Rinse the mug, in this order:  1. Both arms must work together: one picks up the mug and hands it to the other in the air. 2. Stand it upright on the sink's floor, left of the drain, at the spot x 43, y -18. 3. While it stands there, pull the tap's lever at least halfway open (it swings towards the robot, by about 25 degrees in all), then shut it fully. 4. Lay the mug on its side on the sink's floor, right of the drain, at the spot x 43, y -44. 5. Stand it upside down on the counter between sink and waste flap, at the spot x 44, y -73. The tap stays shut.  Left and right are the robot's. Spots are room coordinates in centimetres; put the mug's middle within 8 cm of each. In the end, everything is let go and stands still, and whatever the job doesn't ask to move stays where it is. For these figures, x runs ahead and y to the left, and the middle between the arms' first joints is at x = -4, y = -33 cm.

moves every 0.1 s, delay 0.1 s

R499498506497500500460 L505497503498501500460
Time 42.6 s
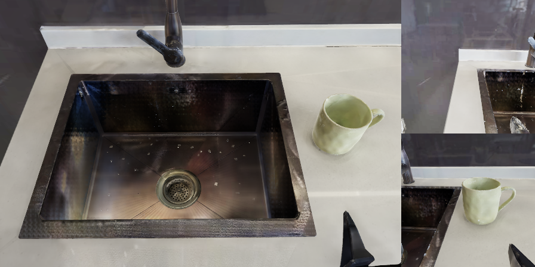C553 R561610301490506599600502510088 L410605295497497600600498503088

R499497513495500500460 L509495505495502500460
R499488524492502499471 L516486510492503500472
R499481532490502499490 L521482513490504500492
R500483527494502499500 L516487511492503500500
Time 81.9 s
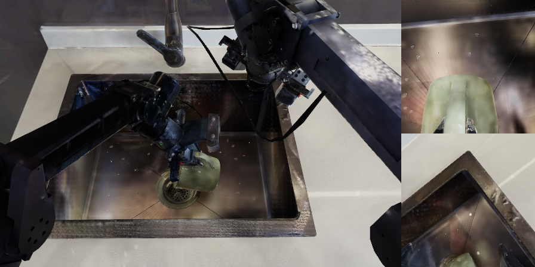C553 R527611366515584552579522443071 L499657352557582500496503400013

R503518487489515510500 L525502501492496479490
R502517488491513509500 L519507500495498485490
R502515489492510507500 L513508498497500489490
R502511492494508505500 L510506499499502491490
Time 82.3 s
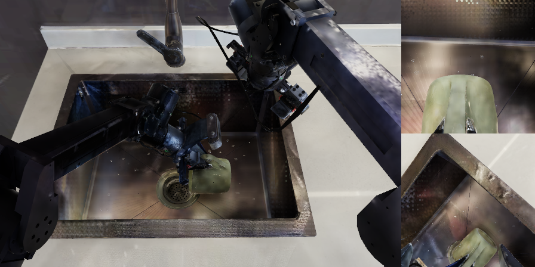C553 R527616363512591540565524428071 L503663353568573501505496400013

R502510493495506503500 L510502499499503491490
R502506494496504502500 L511497498499503491490
R502507495496504502500 L510496497499503492490
R502509494495505502500 L508498498500503494490
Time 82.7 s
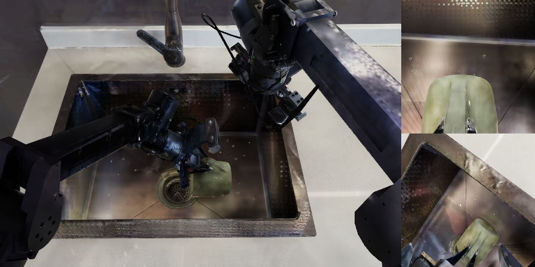C553 R527619361509593535559523423071 L504666354570571501506496400013

R503510493495506503500 L508499497499503494490
R503510493495506503500 L507501496499503494490
R502509493495506503500 L507503496499502495490
R502507494496503501500 L506502496499502496490
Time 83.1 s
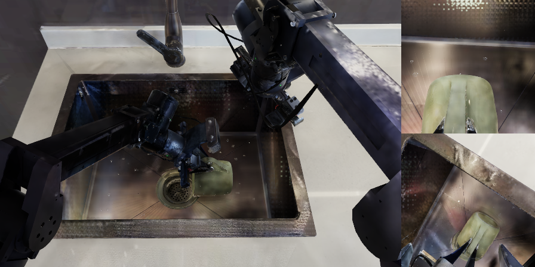C553 R527621360507595531553523418071 L504666354572570501505496400013

R502505496497501500500 L505502496499502497490
R503502497 L505502496499502497490
R503502497 L505502496499502497490
R503502497 L505502496499502497490
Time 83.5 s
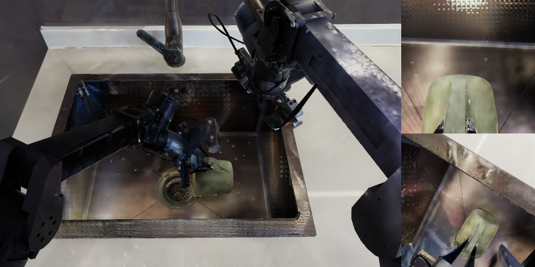C553 R527622360506596529551522417071 L505666354572569501505496400013

R503502497 L505502496499502497490
R503502497 L505502496499502497490
R503502497 L505502496499502497490
R503502497 L504502496498502498490
R503502497 L503502496
R503502497 L501502496
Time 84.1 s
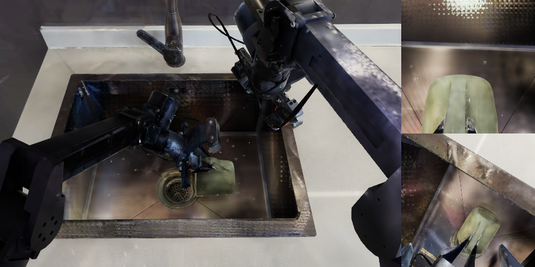C553 R527622359506596529551522417071 L506666354574568501504496400013

R502502498 L501501496
R502502499 L501501496
R502502499 L501502496
R501501499 L501502496
R501502499 L501501496
R502502499 L501501496
R502501499 L500502496
R501501499 L501501496
R501501499 L501501496
R502501499 L501502496
R502501499 L501502496
R502501499499500499478 L501501496499501499540
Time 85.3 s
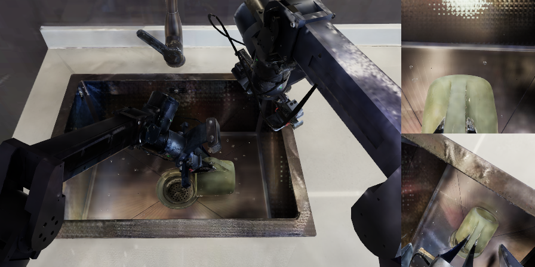C553 R527622359507596528551521416071 L506666354574568500504496400013

R501501499499500499478 L500502496499501499540
R501501499499500499487 L500501497499500500540
R502501499 L500498500500500499529
R502501499 L500498501500500499515
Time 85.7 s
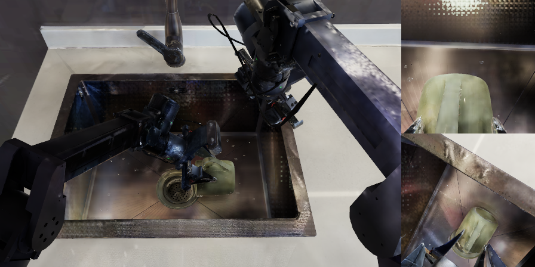C553 R527622359507596528551521416050 L506667353574568499504495400060

L500497501500500499506
L500497500
R502501499 L500497501
L500497501
R497503497499502501500 L496491501
R493505495498504502500 L493486500
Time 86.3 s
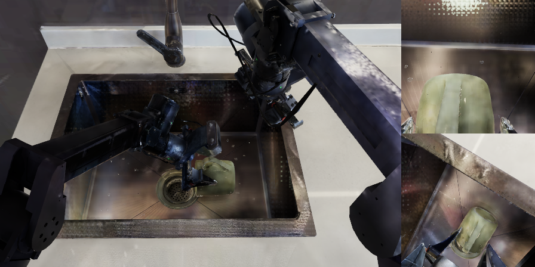C553 R527623359507596527551520416050 L506667353574568499504495400070

R485510492496507504500 L485475500
R478514489493509506500 L478464502
R480513489494507506500 L480469504
R482513490494508506500 L478473503
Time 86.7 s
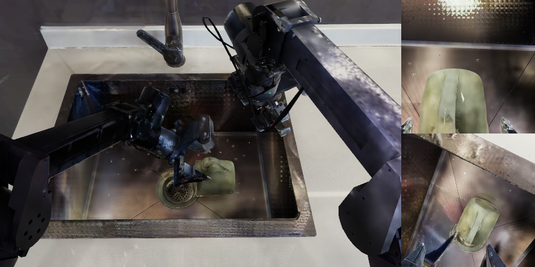C553 R522626356504597522543518411050 L501660353574567499504495400070

R481515491494509507500 L473476500
R481517491493510507500 L473473499
R480519492492509507500 L471471501
R482521494492510507500 L467473502
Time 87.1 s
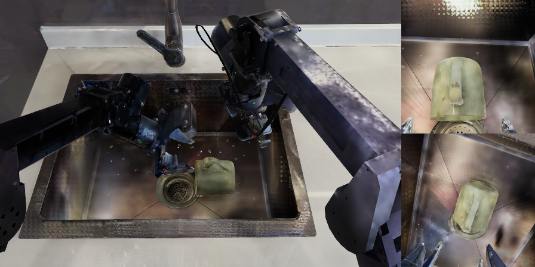C553 R515632353498599514531514406050 L492652353574567499504495400070

R485521495492509507500 L468475500
R487521496492509507500 L468475500
R488522498492509508500 L467474500
R490521499492509508500 L469475499
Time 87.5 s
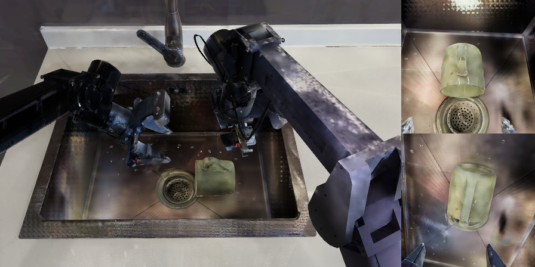C553 R509639352491599505520507402050 L480645354574567499504495400070

R494513499495506505500 L481481499
R496510499496505504500 L485483499
R496510500496504504500 L486484499
R496513500496504504500 L485482499
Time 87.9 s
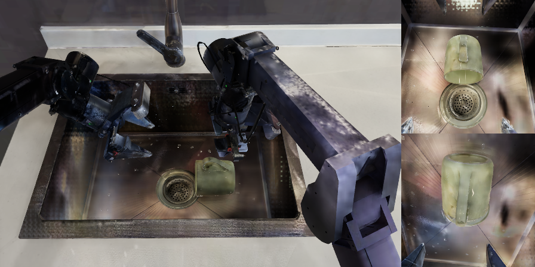C553 R507645352485599500512502401050 L472640354574568499504494400070

R497512499496504504500 L485483500
R497508500497504503500 L487486499
R498507499497503502500 L491488498
R498506498497502502500 L493488499
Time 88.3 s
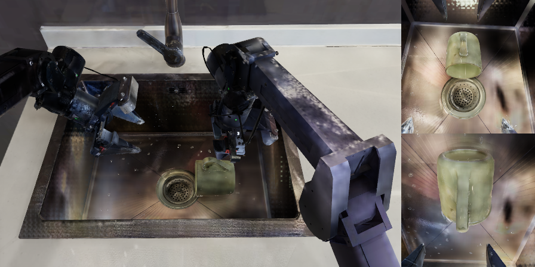C553 R506649353481598497507498400050 L467636354574567499504494400070

R498504499497502502500 L494488499
R498505499498502502500 L494488499
R499506498497502502500 L492489499
R499504498498502502500 L493489500
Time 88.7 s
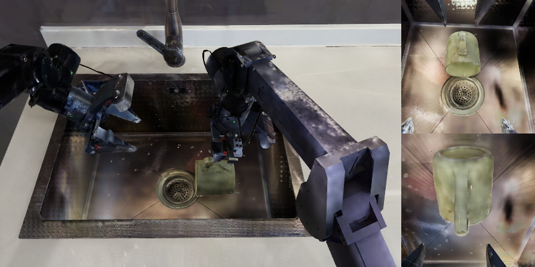C553 R505651353479598495505496400050 L465635354574567499503495400070

L496492499
L499493498
R500497500 L499494498
R500496500 L499494498
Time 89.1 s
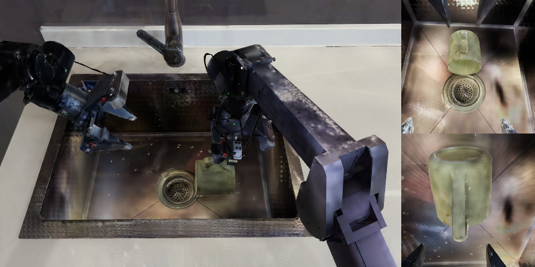C553 R505652352478597494504495400050 L463634354574567499504495400070

R500496500 L500494498
R500497499 L500494498
R500498499 L499494498
R500498500 L499494498
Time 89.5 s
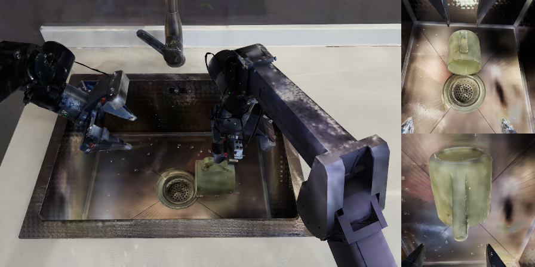C553 R506652352478597494503495400050 L463634354574567499504495400070

R499498500 L500494498
L500494498
L499494498
L499493498
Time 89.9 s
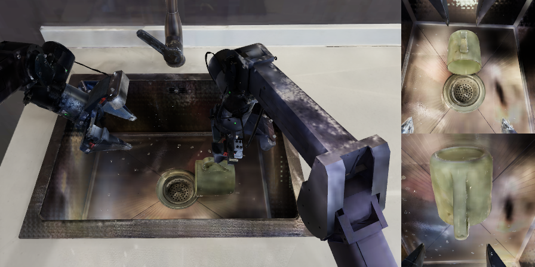C553 R505652353478597495503495400050 L463634354574567499504495400070

L500493498
R494507499499498502500 L500493498
R489516498498496504500 L500493499
R489524498498496503500 L499493499
R493525498 L499493499
R496520499 L500494498
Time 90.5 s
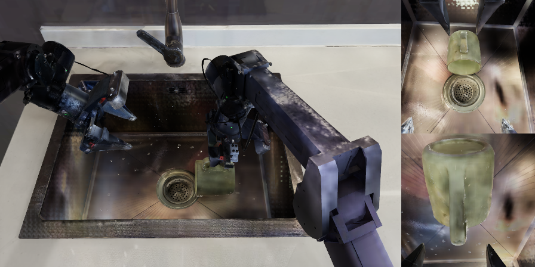C553 R503656352475596492506493400050 L463634354574567499504495400070

R497517500 L500494498
R498512500 L499494499
R498511499 L499494499
R499512498 L500494499
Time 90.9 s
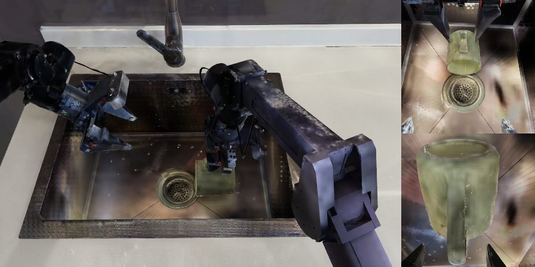C553 R502661352474596492506494400050 L463634354574567499504495400070

R498512498 L500493499
R498510499 L500493499
R498511499 L500494499
R499510499 L499494498
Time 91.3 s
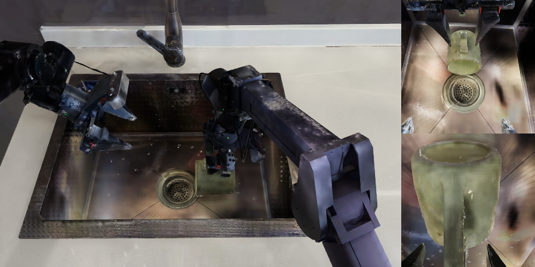C553 R502663352474596492506494400050 L463634354574567499504495400070

R499507499 L499494499
R500506498 L500494499
R500505498 L500494499
R500504499 L500494499
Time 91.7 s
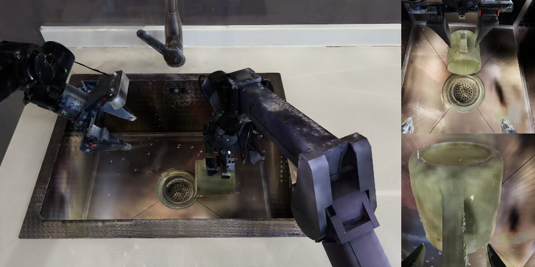C553 R502665352474596492506494400050 L463634354574567499504495400070

R499503499 L499494499
R499503499 L499494499
R499503499 L500494499
R500503499 L500494499
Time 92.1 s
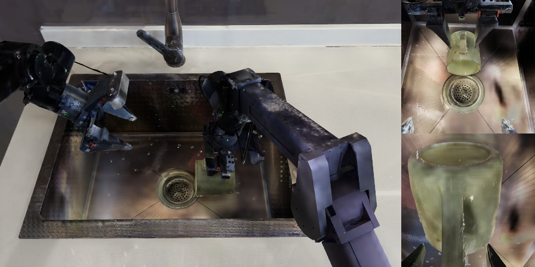C553 R502665352474596492506494400050 L463634354574567499503494400070

R500504499 L500495499
R500504498 L500495499
R500504499 L500495499
R500504499 L500495499
R500504499 L500495499
R500504498 L499495499
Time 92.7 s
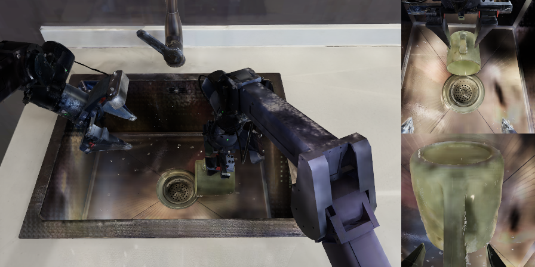C553 R501664352474596493506494400050 L463633354574567499503495400070

R500504498 L500496499
R500504498
R500504498
R500504498
R500504498499500500460
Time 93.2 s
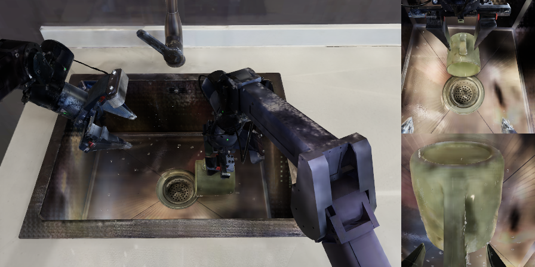C553 R501664352474596493506494400050 L463632354575567499503495400070

R500504498499500500460
R500504498500499500463
R500503499500499500482
R500503499500499499489
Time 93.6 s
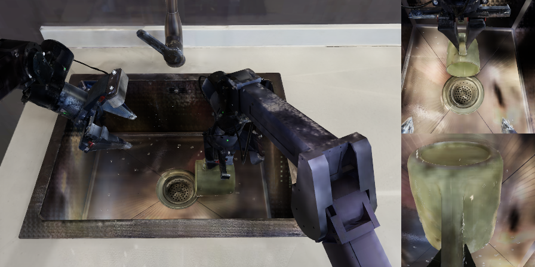C553 R501665352474596492506494400012 L464632354575567499503495400070

R500503499500500499489
R500503499499500500489
R500495499
R500487499
R501469498501499498490
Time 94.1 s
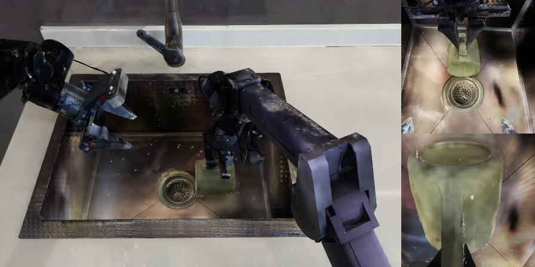C553 R502664351474596492506493400012 L464632354575566499503495400070

R501456499503498497490
R504450496507495493490
R506448494510493490490
R509452493513492486490
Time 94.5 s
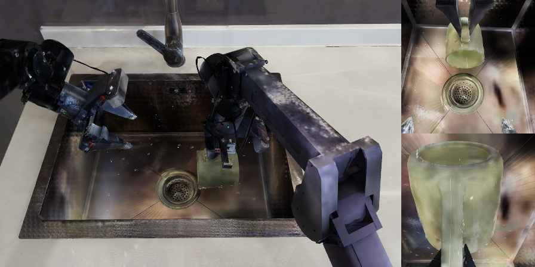C553 R502650350480598495509497400012 L464632354575566499503495400070

R511457492513491484490
R512459492514491483490
R512458494515491483490
R513457495516491483490
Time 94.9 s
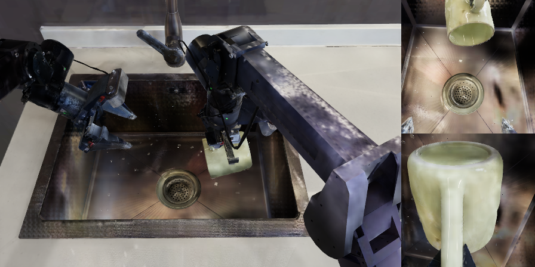C553 R505635347497600509521509403012 L464632354575566499503495400070

R514456496516491482490
R516456497516491482490
R516457497516491481490
R523462498516492480490
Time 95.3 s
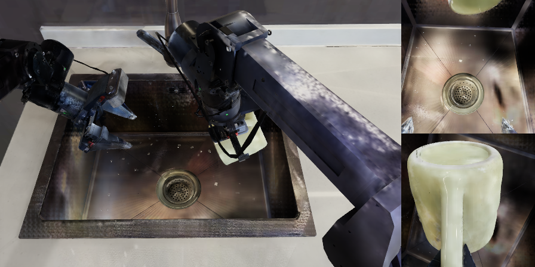C553 R508620343512596526535520408012 L464632354575566499503495400070

R530467499516492479490
R539476502514493479490
R544481505514494479490
R534485507512496483490
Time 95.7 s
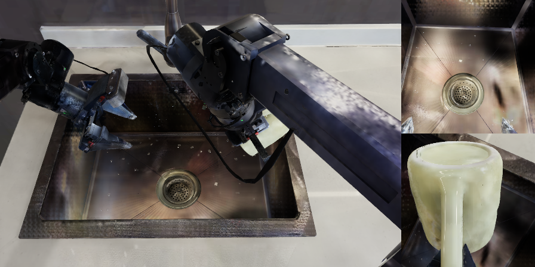C553 R519612340528587541551523417012 L464632354575566499503495400070

R535485508512497483490
R540485507513496481490
R535485506511497483490
R536483507512498483490
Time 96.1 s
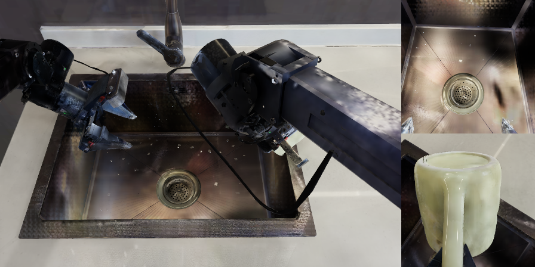C553 R529612340536579549559521422012 L464632354575566499503495400070

R541484507513497481490
R536485505512498482490
R537486508513499482490
R541490508513499481490
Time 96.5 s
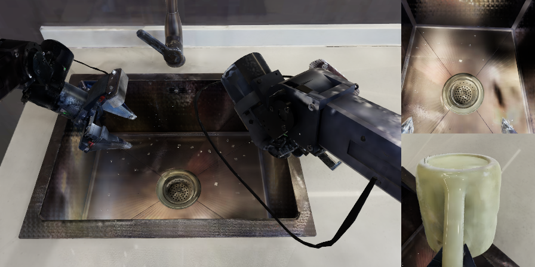C553 R541611340544569557566518427012 L464632354575566499503495400070

R538491507511499482490
R541491508512500482490
R542493507513500482490
R541495507512501482490
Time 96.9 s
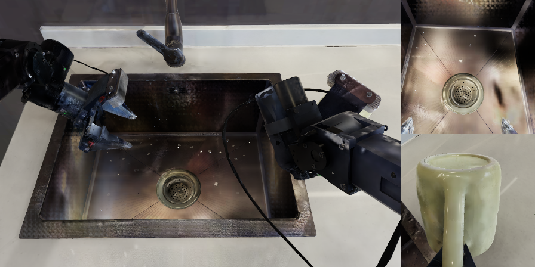C553 R554615341551557565573512433012 L464632354575566499503495400070

R542494507512501482490
R542493506513501482490
R541493505513501483490
R536496506512502485490
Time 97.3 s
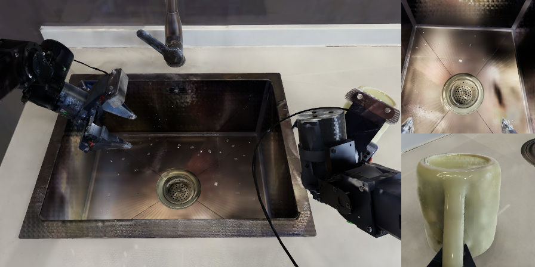C553 R568620342557541571577503437012 L464632354575566499503495400070

R530500506511501488490
R523502505509500491490
R513501505508500494490
R506501505508501497490
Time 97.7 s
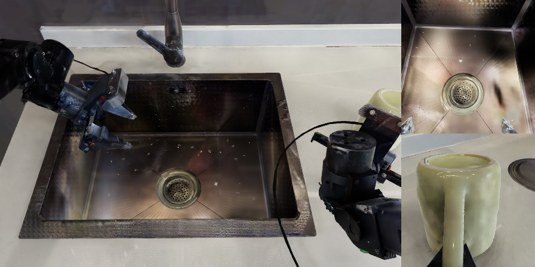C553 R579625343561528574578496437012 L464632354575566499503495400070

R504503503506501499490
R503504501504501499490
R502506501
R502506500
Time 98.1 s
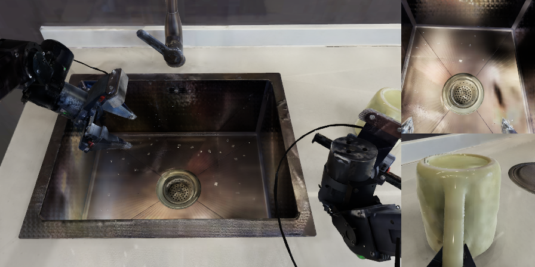C553 R579626344562524575577499437012 L464632354575566499503495400070

R502508499
R502510499
R501512499
R501512498
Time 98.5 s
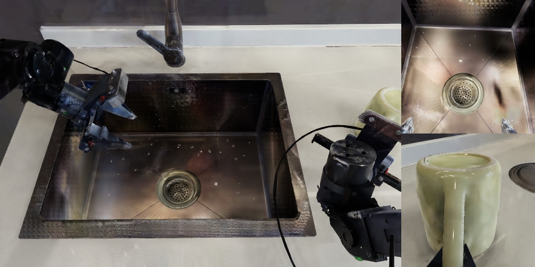C553 R579627344562522575577501436012 L464632354575566499503495400070

R501510498
R501505499
R501503499
R501503499
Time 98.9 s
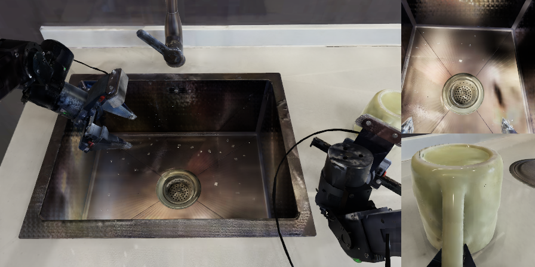C553 R579629344562523575577499437012 L464632354575566499503495400070

R501503499
R501502499
R501502499
R501503499
R501503499
R501502499
R501502499
R502502499
R501503499
R501503499500500499540
R501502499500500499540
R501501499501500500540
R501500500501500500520
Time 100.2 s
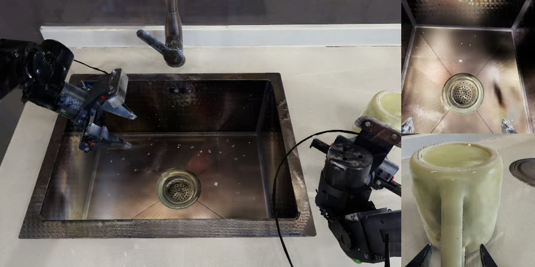C553 R579629344562523575578499437053 L464632354575566499503495400070

R501500500501500500506
hold
hold
hold
R493495490
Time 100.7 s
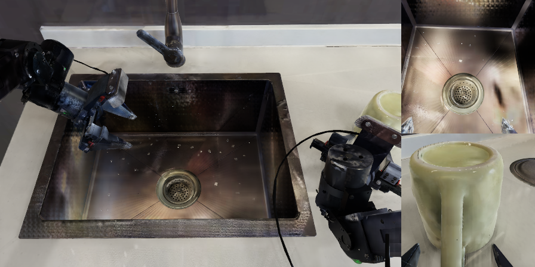C553 R580629344561523575578499437059 L464632354575566499503495400070

R484491480
R478477473
R477468470
R482468473
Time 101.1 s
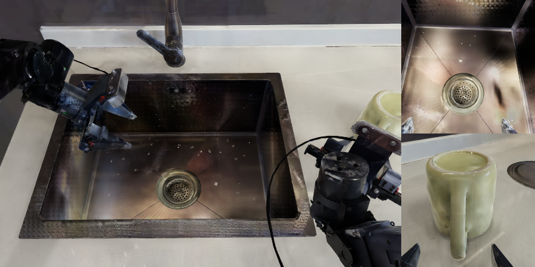C553 R573623337561522576578500438059 L464632354575566499503495400070

R487474478498503499500
R494488487497502499500
R500496494
R501501498
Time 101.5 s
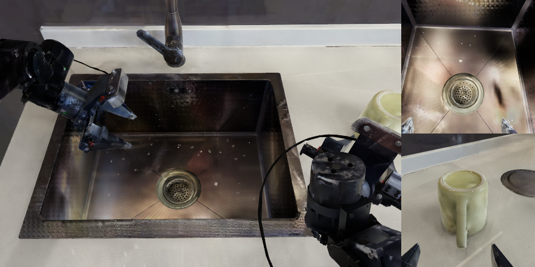C553 R569614330561523576578499437059 L464632354575566499503495400070

hold
hold
hold
hold
hold
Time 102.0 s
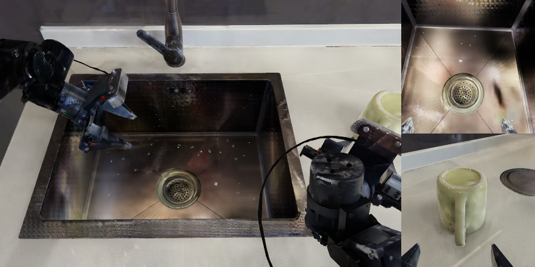C553 R569615330561523575578498437059 L464632354575566499503495400070

hold
hold
hold
hold
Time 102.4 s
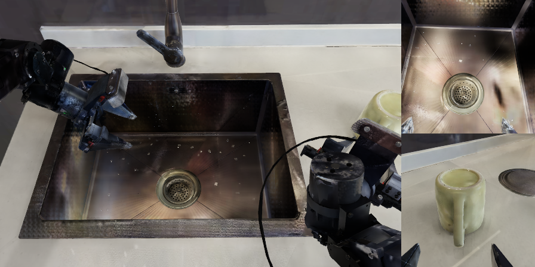C553 R569614330562523575577498437059 L464632354575566499503495400070

hold
hold
hold
hold
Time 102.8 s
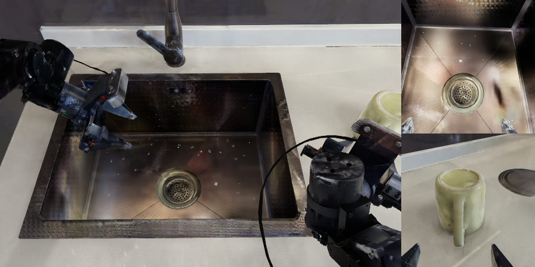C553 R569614330562523575577498436059 L464632354575566499503495400070

hold
hold
hold
hold
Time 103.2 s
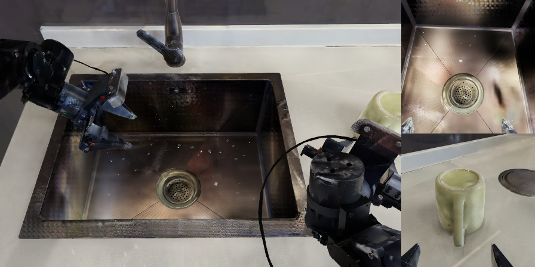C553 R569614330562523575577498436059 L464632354575566499503495400070

hold
hold
hold
hold
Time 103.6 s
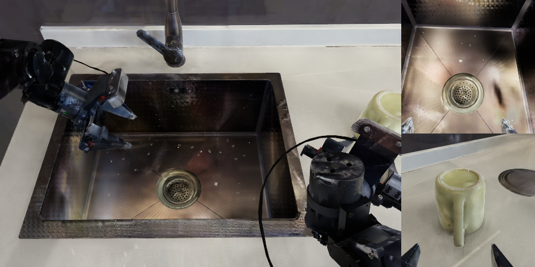C553 R569614330562523575577498436059 L464632354575566499503495400070

done
